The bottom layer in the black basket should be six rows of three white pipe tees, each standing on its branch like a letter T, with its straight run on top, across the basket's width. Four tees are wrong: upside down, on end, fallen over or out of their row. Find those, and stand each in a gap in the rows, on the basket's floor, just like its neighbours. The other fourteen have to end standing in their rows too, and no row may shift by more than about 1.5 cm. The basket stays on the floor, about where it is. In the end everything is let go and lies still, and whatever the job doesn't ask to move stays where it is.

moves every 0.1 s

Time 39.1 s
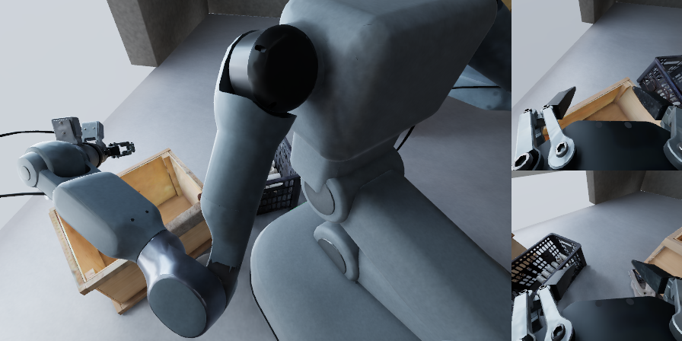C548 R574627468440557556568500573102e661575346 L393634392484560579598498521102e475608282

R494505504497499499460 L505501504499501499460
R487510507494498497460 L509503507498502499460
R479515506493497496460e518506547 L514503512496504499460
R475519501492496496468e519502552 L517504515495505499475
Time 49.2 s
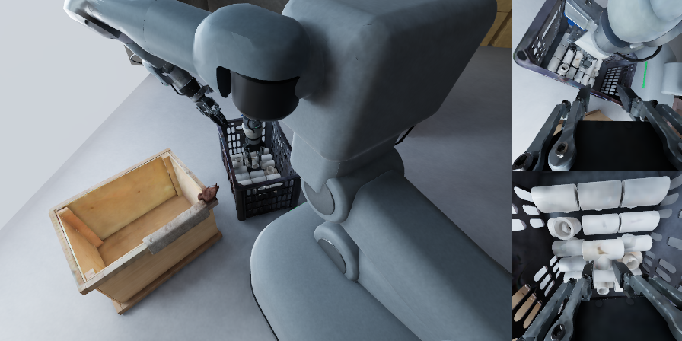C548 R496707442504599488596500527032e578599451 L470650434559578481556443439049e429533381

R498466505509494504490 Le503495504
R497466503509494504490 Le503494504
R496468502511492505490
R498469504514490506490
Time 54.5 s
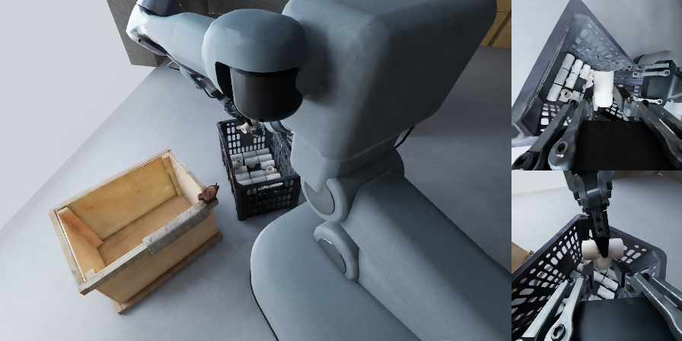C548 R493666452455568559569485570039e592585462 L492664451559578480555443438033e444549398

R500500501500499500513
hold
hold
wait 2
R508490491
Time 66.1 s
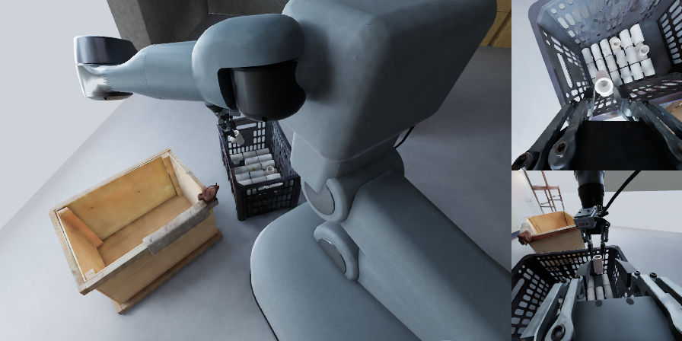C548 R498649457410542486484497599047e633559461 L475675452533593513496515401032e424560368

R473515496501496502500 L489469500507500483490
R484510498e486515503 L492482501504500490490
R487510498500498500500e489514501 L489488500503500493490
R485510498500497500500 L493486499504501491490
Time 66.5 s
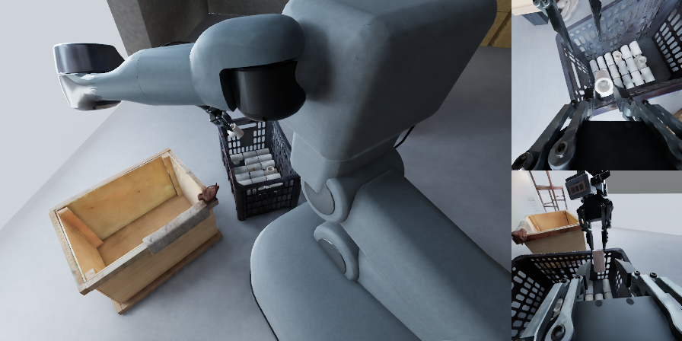C548 R488653456410540482479496598047e624565464 L473665452552584519498523403032e420560359

R483508496500497501500 L485488499503499492490
R492506500 L491494500502499496490
R495506499500499500500 L494496500502500497490e500506493
R493505498 L495495499502501496490
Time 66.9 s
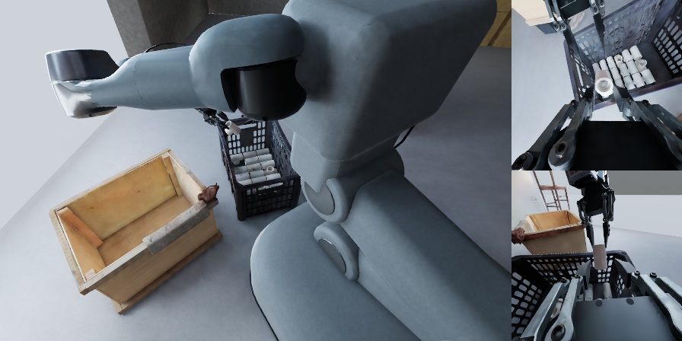C548 R485655455410539480477496597047e620567465 L471662451557579521500526403032e419561356

R492504497500499501500 L493496499501500497490
R494504499 L493496500501499497490
R496505500500499500500 L496497500
R496504499 L496500500
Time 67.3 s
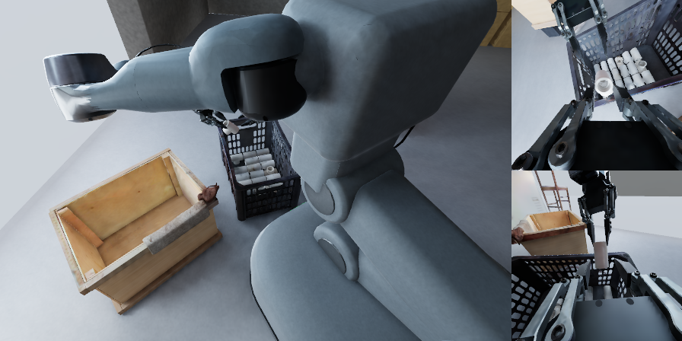C548 R481656454410538479475495597047e617569465 L468661451560577523502527404032e419562354

R495503499500499500500
R495504499
R496503499e498507498
R499502500e501506498
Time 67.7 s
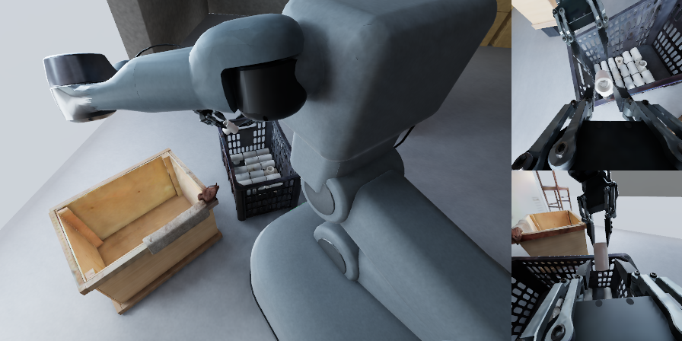C548 R479657454410538478474495597047e615570465 L468661451560576523502527404032e419562354

hold
R502502500
R502503500
R502502500
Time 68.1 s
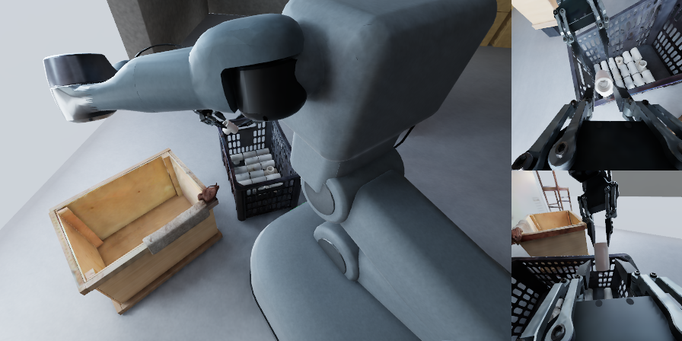C548 R479657454410538478474495597047e615571465 L468661451560576523502527404032e419562354

R502501501
hold
hold
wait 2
R497502499497496500500
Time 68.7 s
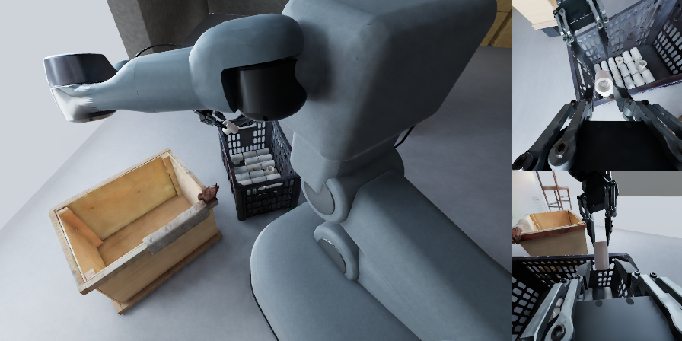C548 R480657454410538478474495597047e616571465 L468661451560577523502527404032e419562354

R493503499495492499500
R490504504495492498500
R489503506496493497500
R487505504498496498500
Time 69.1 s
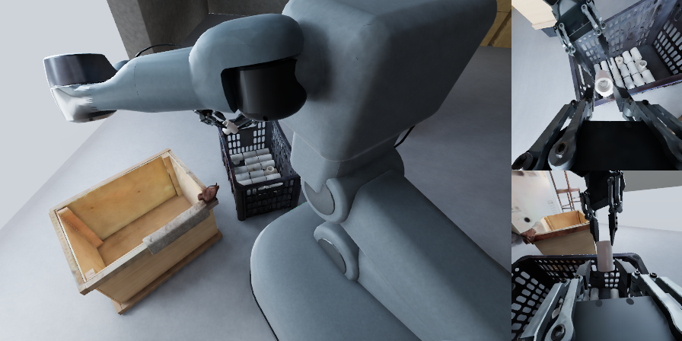C548 R477659453415539464463505593047e608573466 L468661451560577523502527404032e419562354

R484505500
R487504497
R491504497
R494503499
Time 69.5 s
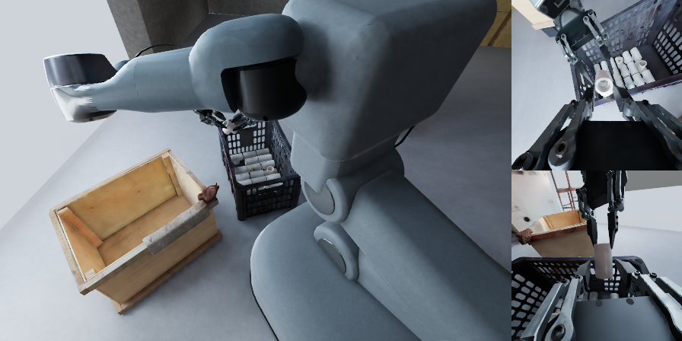C548 R473661452416539463462505592047e604574467 L468661451560577523502527404032e419562354

R495502499
R496500500
R497500501e501504498
R498500501500501500474e502504498
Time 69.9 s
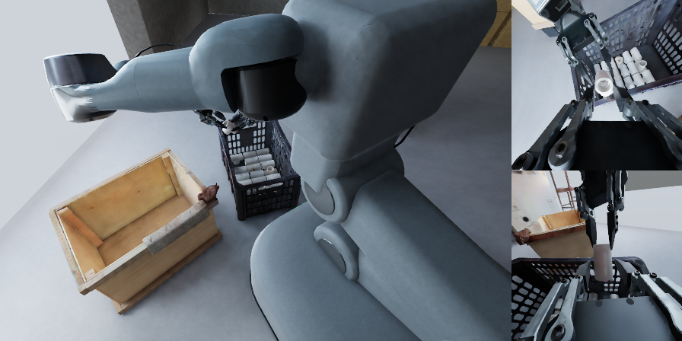C548 R471661452416539463462505592044e603575466 L468661451560577523502527404032e419562354

R499500500500500500474
R500500500500500500482
R500499500500500501489
R500499500500500501489
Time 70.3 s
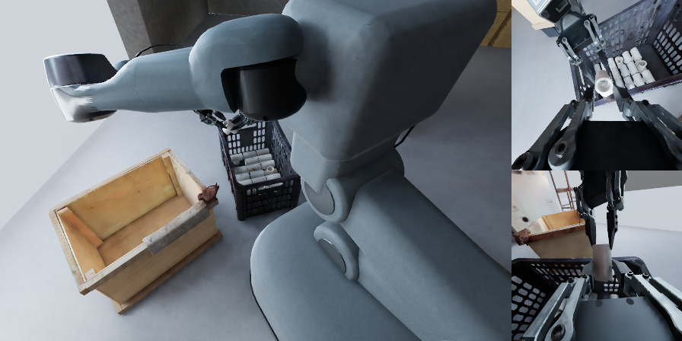C548 R471661452415539464462505593034e603576466 L468661451560576523502527404032e419562354

R500499500500500500489
R500500500 L500500500500500500517
L500500500500500500517
L499500500500500500513
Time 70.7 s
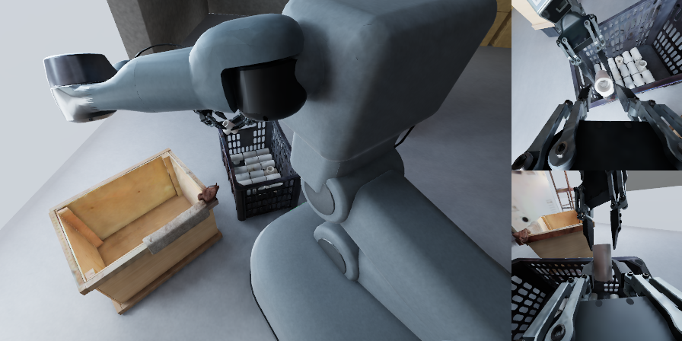C548 R471661452415539464462505593034e603576466 L468661451560576523502527404044e419562354

hold
hold
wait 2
L492488495500500499500
L484476491499499498500
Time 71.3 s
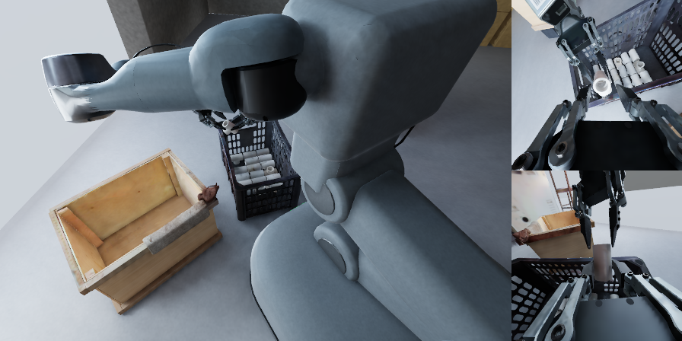C548 R471661452415539464462505593034e603576466 L467659449561576522502526403048e418561352

L479471492
R503503501502501495490 L488472487498496492500
R508507501504501491490 L497472479495494485500
R508509501506501487490 L498480475493493484500
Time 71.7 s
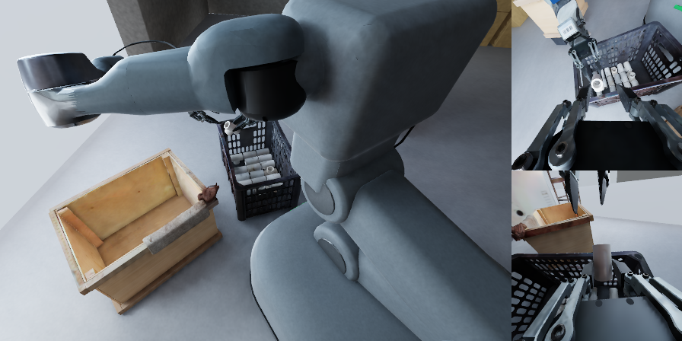C548 R473663452418545466464505593034e604574467 L463648444569569522510521403048e416558345

R509514500506502484490 L502485477493492485500
R506515498507502483490 L506487477493492484500e500509477
R505518498507502483490 L507488476493492484500e500509477
R501520496507501483490e482498503 L509489477493493484500
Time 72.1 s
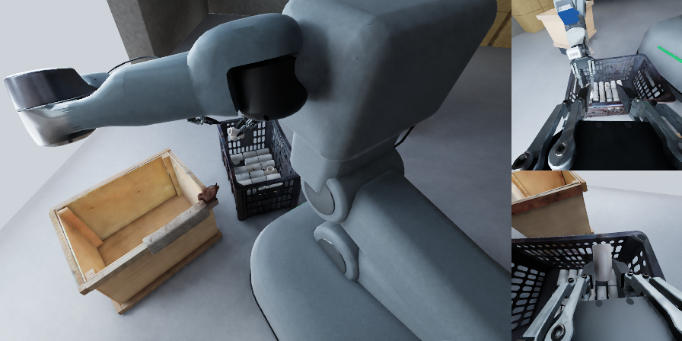C548 R477672453433570475469504595034e600568469 L466641433582552525526506404048e416560336

R500522496507501483490e478503501 L509490477493493484500
R497523496507502483490 L509490477493493484500
R497526496507502483490 L510491476492493484500
R496529498507502483490 L511491477492492484500
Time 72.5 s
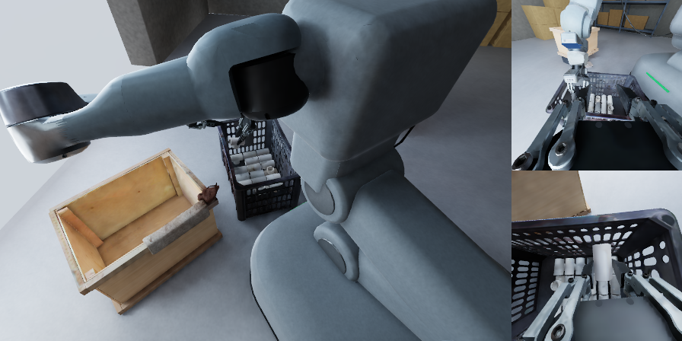C548 R476683451453587484472502596034e588570469 L471635425589535530536489407048e416562328

R498533501507502483490 L511492476493493484500
R498532501506502487490 L510493477493494485500
R499528501504501491490 L510495481494495487500
R501525502503501493490e472499495 L508495484495496490500
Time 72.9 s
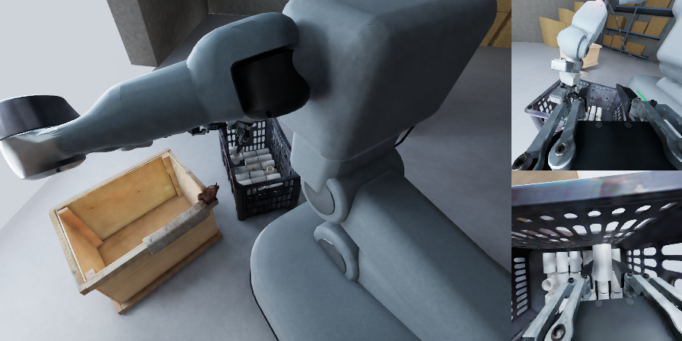C548 R475693450467594491474500596034e576573467 L474632418591521536540476412048e417563321

R500514502502501496490e478492498 L505498490497498494500
R500510505 L504498492497498495500
R500510506 L505497493497497495500
R500512502 L505498491497498495500
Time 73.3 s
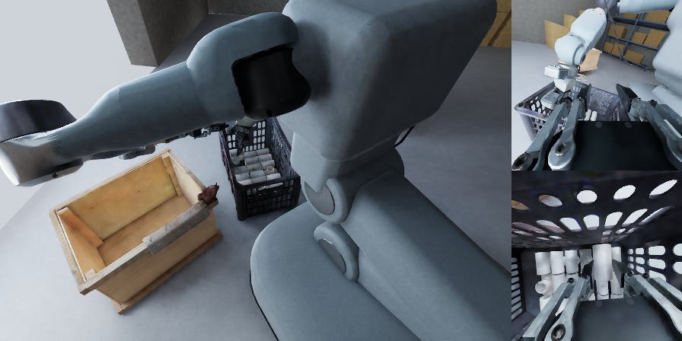C548 R475698451470595493475499597034e569572466 L476630415591514539541468415048e418562318

R501511499e490498498 L504498492498499496500
R501509499e490495499 L504499494498499496500
R500507503 L503499494498498496500
R499506504 L503499494498499496500
